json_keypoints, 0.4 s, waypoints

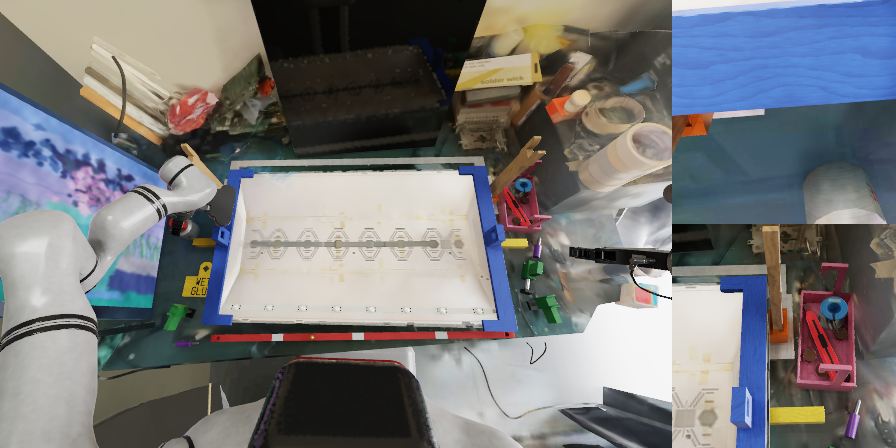R 278 -433 242, 34 0 -94, 0 -100 0, 53. L 402 475 66, 6 57 -82, -99 11 1, 32. Camera 146 -4 750, 35 6 -94, 2 -100 -6
{"right": {"points": [237.8, -432.7, 354.9, 278.5, -396.2, 242.0, 278.5, -469.2, 242.0]}, "left": {"points": [394.8, 407.2, 164.1, 375.9, 478.0, 65.7, 427.3, 472.4, 65.4]}}

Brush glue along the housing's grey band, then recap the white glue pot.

{"right": {"points": [237.6, -432.8, 355.0, 278.3, -396.2, 242.1, 278.3, -469.2, 242.1]}, "left": {"points": [396.0, 408.9, 162.7, 382.8, 479.3, 64.3, 423.1, 474.9, 64.1]}}
